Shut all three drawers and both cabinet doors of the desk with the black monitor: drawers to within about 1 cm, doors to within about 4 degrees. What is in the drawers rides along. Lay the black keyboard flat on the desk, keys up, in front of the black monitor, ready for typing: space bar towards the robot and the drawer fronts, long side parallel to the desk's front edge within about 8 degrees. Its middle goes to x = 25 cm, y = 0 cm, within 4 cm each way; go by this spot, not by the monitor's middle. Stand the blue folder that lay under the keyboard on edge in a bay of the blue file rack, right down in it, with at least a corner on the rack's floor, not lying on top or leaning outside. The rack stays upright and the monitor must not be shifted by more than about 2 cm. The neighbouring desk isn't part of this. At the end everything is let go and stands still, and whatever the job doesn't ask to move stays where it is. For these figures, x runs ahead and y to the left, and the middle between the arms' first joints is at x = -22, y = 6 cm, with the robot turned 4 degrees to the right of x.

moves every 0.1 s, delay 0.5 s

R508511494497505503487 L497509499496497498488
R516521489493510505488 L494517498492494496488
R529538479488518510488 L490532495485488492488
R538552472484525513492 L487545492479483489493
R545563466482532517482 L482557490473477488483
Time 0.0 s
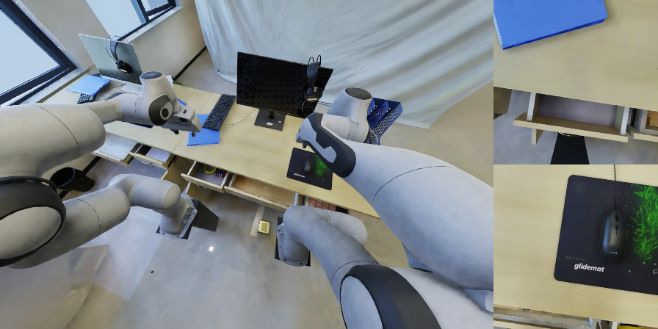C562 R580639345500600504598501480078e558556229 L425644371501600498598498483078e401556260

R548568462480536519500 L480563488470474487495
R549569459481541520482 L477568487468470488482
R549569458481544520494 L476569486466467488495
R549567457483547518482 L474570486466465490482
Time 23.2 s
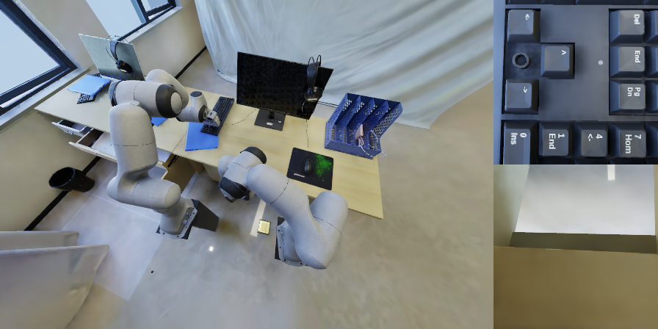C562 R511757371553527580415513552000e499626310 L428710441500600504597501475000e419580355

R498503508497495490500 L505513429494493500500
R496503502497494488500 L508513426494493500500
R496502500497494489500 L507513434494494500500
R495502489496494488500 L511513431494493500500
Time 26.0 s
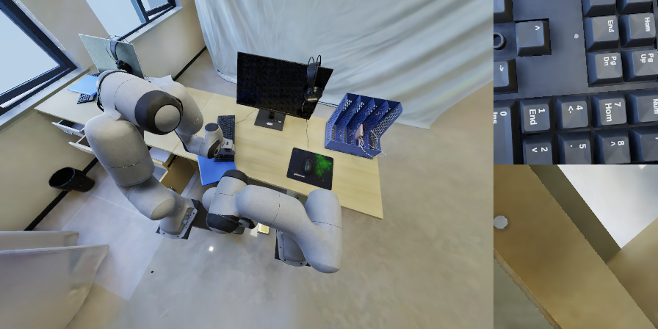C562 R504751332523512597437577506000e486625284 L463710379502600504600498495000e435563330

R509486482497497488500 L515510464495492502500
R510480476497496486500 L521513453494491503500
R506475471497493485500 L529512453494491503500
R502471468498491484500 L534512453495492502500
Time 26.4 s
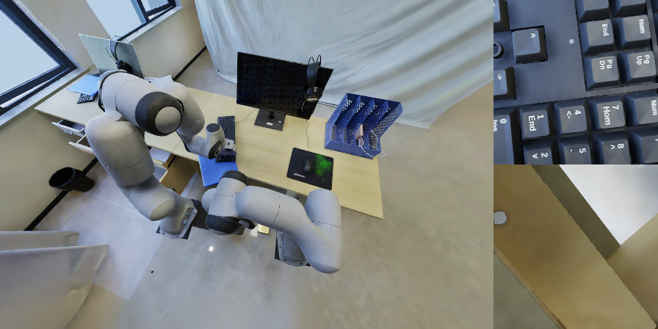C562 R503751333523511597435576506000e486625283 L462710380502600504600498494000e436563329

R500472473499492486500 L527512459495493502500
R498470473499491485500 L527512464495494503500
R498470473500490484500 L528512468495493503500
R497468472501489483514 L527512472495493503500
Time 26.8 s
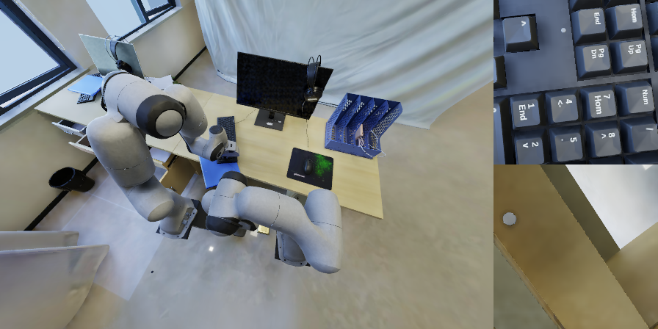C562 R505750328520511597443582502000e486624281 L469710374502600504600498499000e439563327

R496466472501488482508 L526512475496494503500
R494465475501488483513 L516505482496495502500
R493465478502488483505 L507499488497496502500
R491464482502489484513 L501488492497496502500
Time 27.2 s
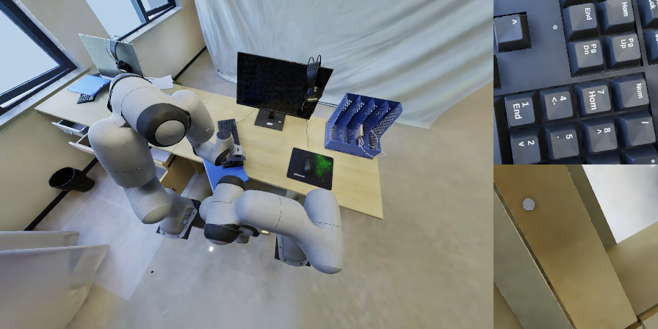C562 R504746321512510599455589496000e485621275 L478710367502600503600498503000e443563322

R489465485503489484511 L498477493497496502500
R487465489503490485514 L499465496493491502500
R487465491503490486510 L499454498490487502500
R487465493503492488515 L499445502486483502500
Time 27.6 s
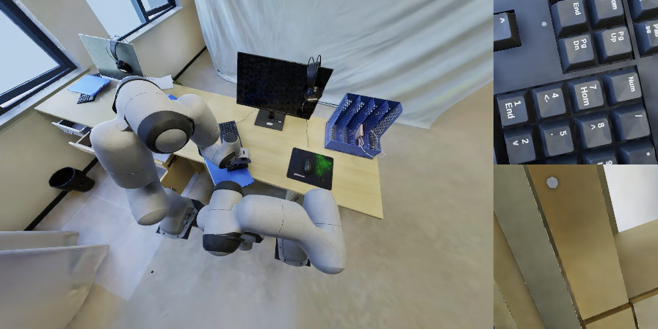C562 R502740313501508600469595493011e485617269 L485710362501600502600499504000e445563319

R487465494503492489510 L498441504483480503500
R492471496503495491507 L497454502487484502500
R494475497502496492510 L496462501488487502500
R496478497502497493510 L495471499489489502500
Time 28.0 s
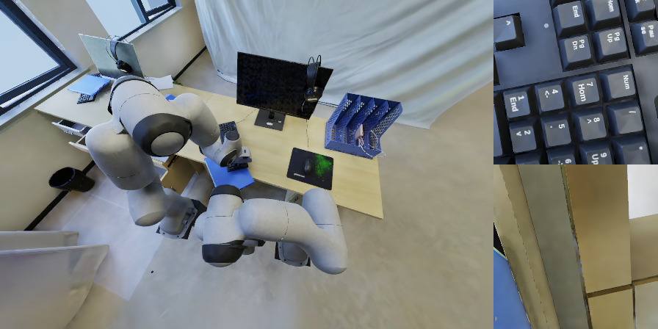C562 R496732310491504599484599494031e486611264 L485703362498600496599502512000e441560315

R496480498502496494507 L495473498488489502500
R496479498502496494500 L497471499487488502500
R496479498502497494500 L498468499486487501500
R496479498502497494500 L498466499485486500500
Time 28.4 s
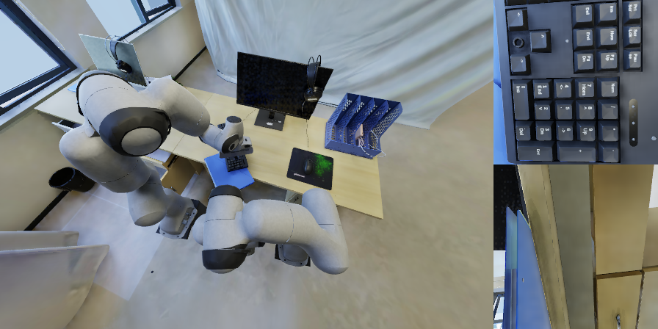C562 R493727309486503599491599496043e487607262 L486690365498598483597507525000e433556313

R496479499502497494500 L499468498486487499500
R497481499502497495500 L499472497488488499500
R499483499502498495500 L499479495490490499500
R500484499501498496500 L500482493491491499500
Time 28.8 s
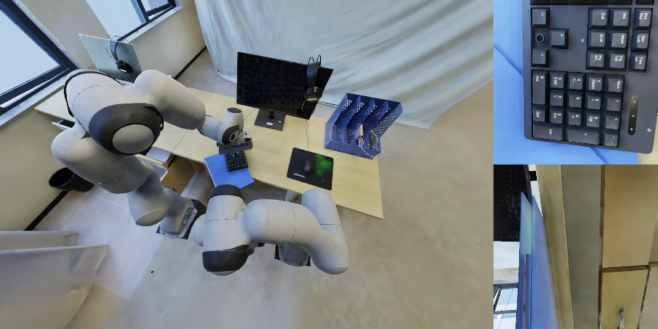C562 R491725309484501599494600498046e488605262 L485685366495596474594513531000e431555312

R501485500501499496500 L500483492491491499500
R501485500501499496500 L500483493491491498500
R500485500501499496500 L500482494491491498500
R500485500501498496500 L499482495491491498500
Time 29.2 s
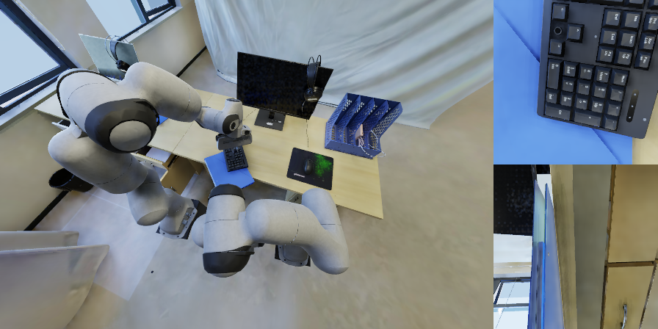C562 R489722309482500598496600499046e488603261 L485678367497593464591517537000e429554313

R500485500501498496500 L499483494492492498500
R502485500501499496500 L500486494493493498500
R503486500501499496500 L501489493494494498500
R503487500501499497500 L501490492495495498500
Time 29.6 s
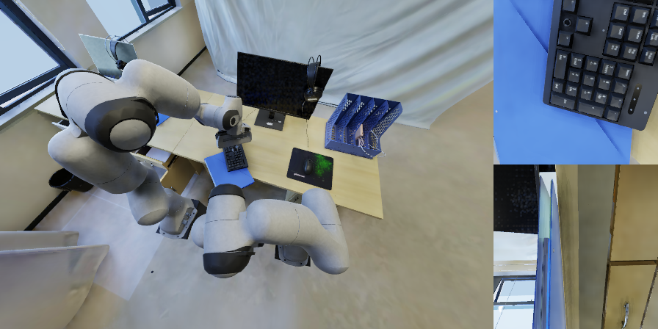C562 R488721309482500598497600499046e489602261 L485675367498591459589520541000e428554313

R503488500501499497500 L501492492496495498500
R503488500501499497500 L501492492496496498500
R502489500 L501492492496496498500
R501491500 L500493494497497498500
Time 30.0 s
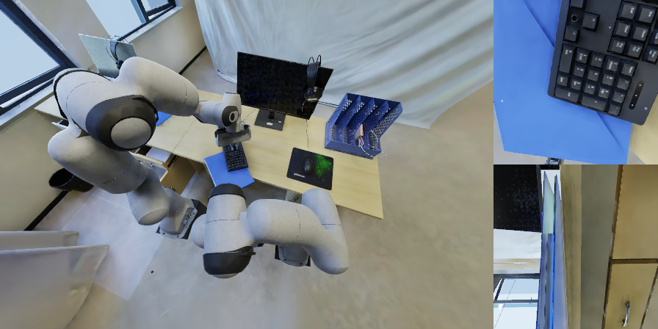C562 R488721309481500598498600500046e489601261 L485673368499590456587522543000e428554313

R501495500 L500494496498498499500
L500496497
R500502500 L500499497
R500504500 L500501497
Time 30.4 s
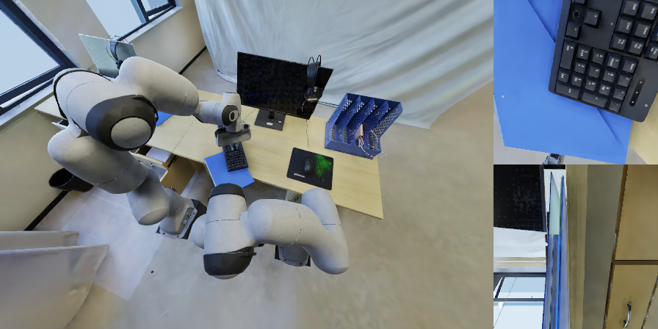C562 R488719309481499598500600500046e489600261 L485672367501589454587523544000e427554313

R500504500 L500502498
R500504500 L499502498
R500504500 L498502499
R500504500 L498502499
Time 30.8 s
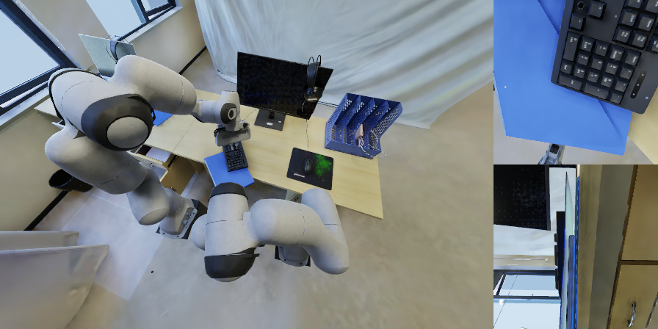C562 R489717309480499598500600501046e490598261 L485670367502588452586523546000e426554313

R500504500 L499502500
R500504500
R500503501
R499503501
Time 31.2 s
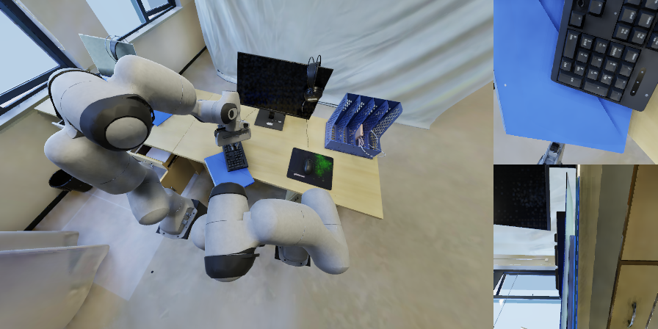C562 R489717309480499598500600501046e490598261 L485670366502588452586523545000e426554313

R494501507500503500500
R488499513500505500500
R485497521500506500500
R484496527500507500500
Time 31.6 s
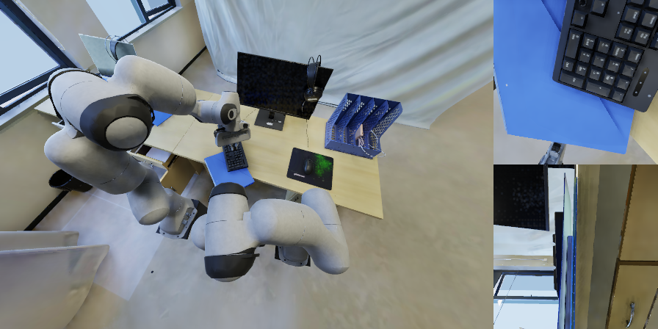C562 R489717309480500598500600500046e490598261 L485670366502588452586523546000e426554313

R486496531500506501500
R489496532499505501500
R492496531499504500496
R494496529498503500500
R495496523
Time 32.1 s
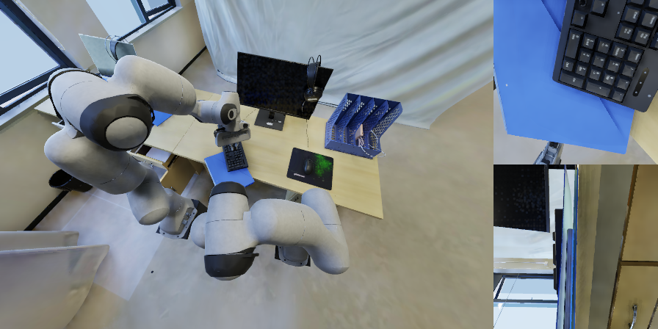C562 R485717313484499599501600501046e490598262 L485670366502588452586523546000e426554313

R496496519
R497495511
R498495506
R499495499499502500460
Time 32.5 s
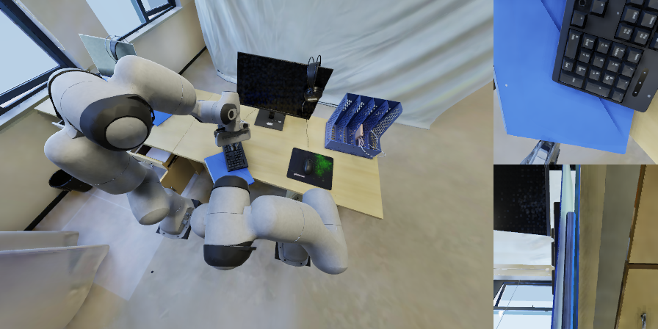C562 R483717322487498599500600502039e490598266 L485670366502588452586523546000e426554313

R500496495499501500460
R500496495499501500475
R500496495499502500487
R500496495499502500487
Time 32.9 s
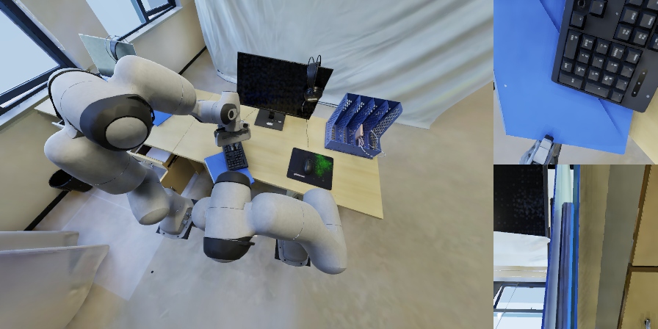C562 R482717326487499599500600502039e491598269 L485670366502588452586523546000e426554313

R500496495499502500487
R500496495
R500496495
R500496495
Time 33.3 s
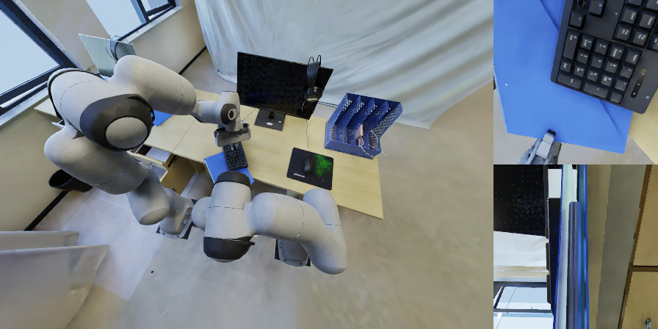C562 R482717326487499599500600502012e491597269 L485670366502588452586523546000e426554313

R501496496
R503497497
R504497499
R505498500
R505498501
R505498501
R505498501
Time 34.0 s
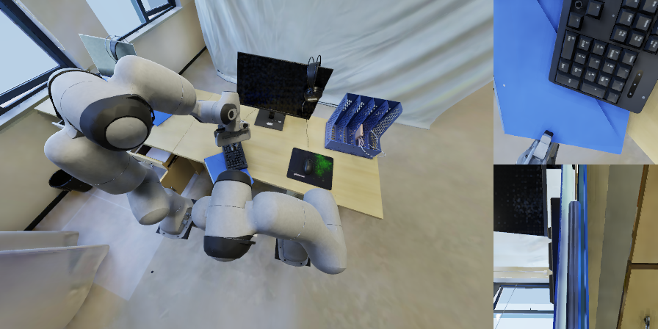C562 R481716325488500599500600500012e491597269 L485671366502588452586523546000e426554313

R504498501
R503498501
R501498501
R500498501
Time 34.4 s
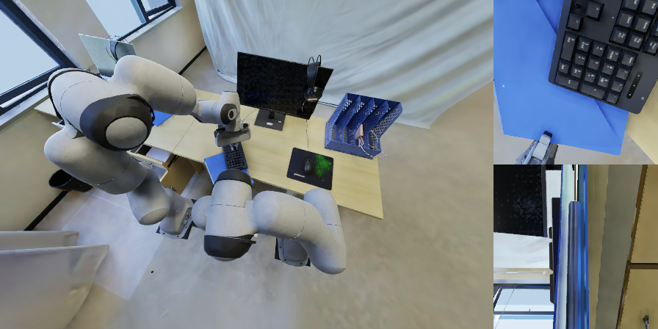C562 R481716325488500599500600500012e491596269 L485671366502588452586523546000e426554313

R500498502
R500498501
R500499501
hold
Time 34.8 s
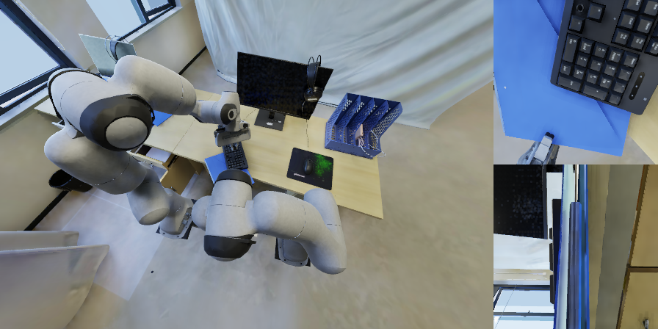C562 R482716325489500599500600500012e492596269 L485671366502588452586523546000e426554313

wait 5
R501492497497500499490
R502485493495500498490
R504477485492500496490
R505471478489500495490
R507469469487500496490
R508470463487500496490
R509474457488499498490
R509477453489498498490
R510478452490498498490
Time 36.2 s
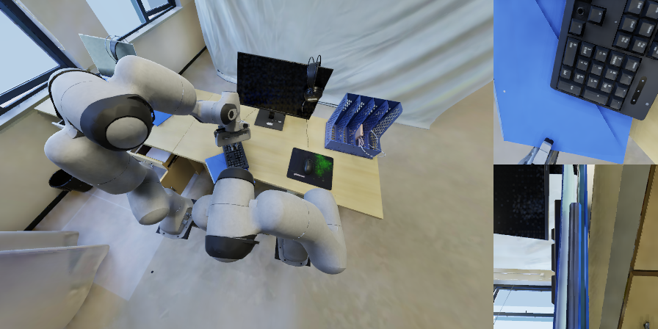C562 R483712323490503599504600497012e495590269 L485671366502588452586523546000e426554313

R510478452491498498490
R509481451492498499490
R508484450493498500490
R508490448495498501490
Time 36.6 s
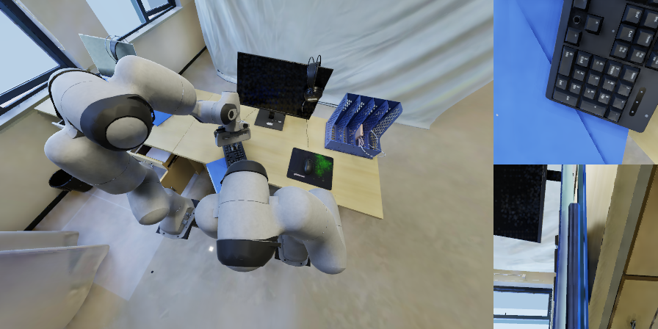C562 R486704312491514599509599487013e503578266 L485671366502588452586523546000e426554313

R508494447497497502490
R508497446498497502490
R508498446499497502490
R507499446499498503490
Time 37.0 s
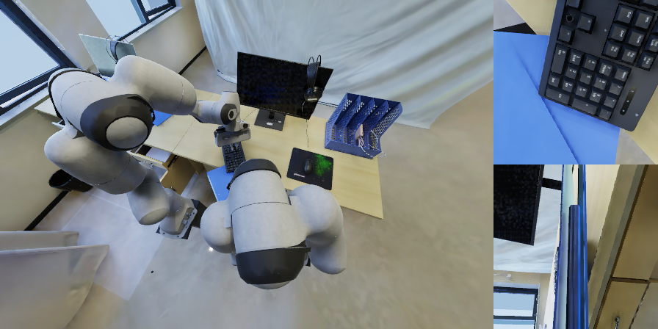C562 R491699297493522597513597479013e510570261 L485671366502588452586523546000e426554313

R506500446499498504490
R506496462501507511490
R505491477502516518490
R506486500505527525490
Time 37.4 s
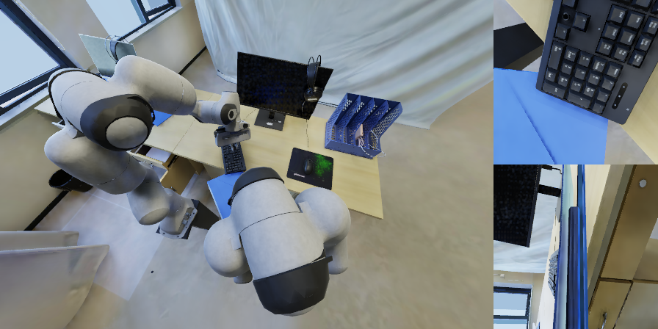C562 R494698284493524597514596477013e513568256 L485671366502588452586523546000e426554313

R507482516507534530490
R509477531511537533490
R512473542513539534490
R516470551517539534490
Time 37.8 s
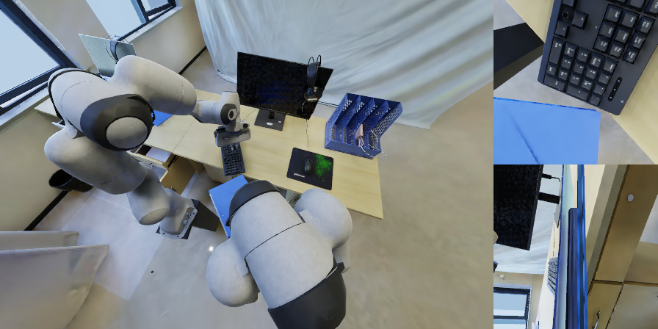C562 R499695273497522597510597478013e514568252 L485671366502588452586523546000e426554313

R520468555519538534490
R525466558522537533490
R529466560523537532490
R535465561525536532490
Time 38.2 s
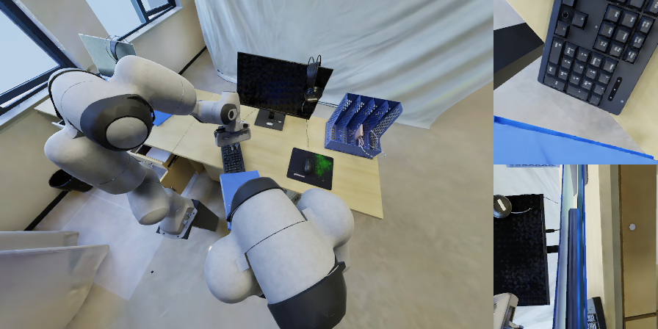C562 R505689280527514595479597491013e515566255 L485671366502588452586523545000e426554313

R538465562526536531490
R542465561527536531490
R545465560528536531490
R548465559530535530490
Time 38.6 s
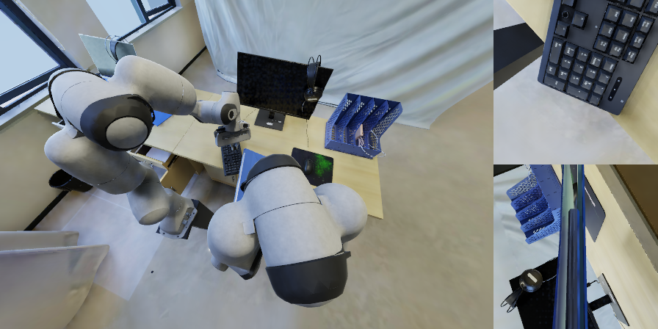C562 R516678299564508577455584529013e522561265 L485671366502588452586523545000e426554313

R549465558531535530490
R551466558532533529490
R552466559533532529490
R554467561535531528490
